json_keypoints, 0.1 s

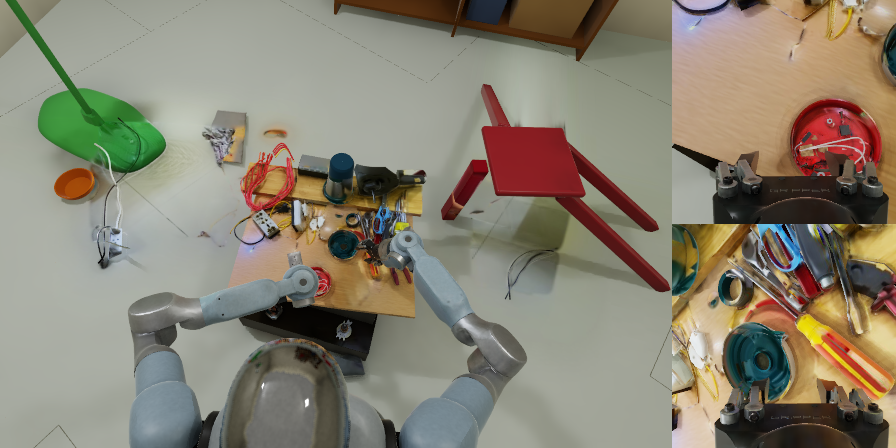R 601 -129 255, 32 38 -86, -55 -67 -50, 50. L 476 73 253, 33 9 -94, 26 -96 0, 70. Camera 2 -42 1514, 49 0 -87, 5 -100 2
{"right": {"points": [561.6, -175.3, 358.6, 619.8, -105.8, 272.5, 581.2, -152.6, 237.2]}, "left": {"points": [436.7, 62.1, 365.2, 488.3, 30.1, 252.4, 464.7, 116.5, 252.7]}}

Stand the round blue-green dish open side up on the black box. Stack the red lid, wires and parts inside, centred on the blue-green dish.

{"right": {"points": [562.7, -176.1, 357.5, 620.5, -107.2, 271.0, 582.8, -152.5, 236.7]}, "left": {"points": [436.8, 62.5, 363.2, 487.4, 32.3, 250.2, 464.9, 115.3, 250.6]}}
